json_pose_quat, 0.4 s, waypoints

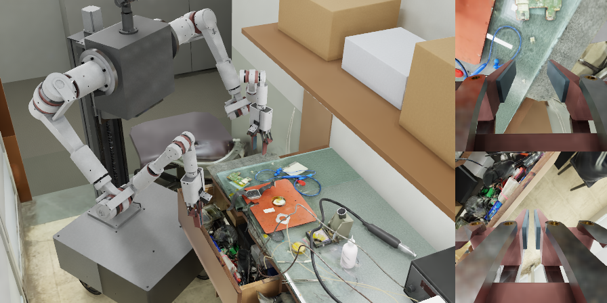R 478 -257 108, 8 2 -100, 20 -98 0, 7. L 413 230 98, -1 1 -100, -99 15 1, 43. Camera 1298 -1298 1292, -46 68 -56, 83 56 0
{"right": {"position": [0.478, -0.257, 0.108], "rotation": [0.003, -0.994, -0.099, -0.043], "gripper": 0.007}, "left": {"position": [0.413, 0.230, 0.098], "rotation": [0.002, 0.651, -0.759, -0.006], "gripper": 0.043}}

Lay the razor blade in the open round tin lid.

{"left": {"position": [0.432, 0.207, 0.119], "rotation": [0.011, 0.617, -0.787, -0.002], "gripper": 0.029}}
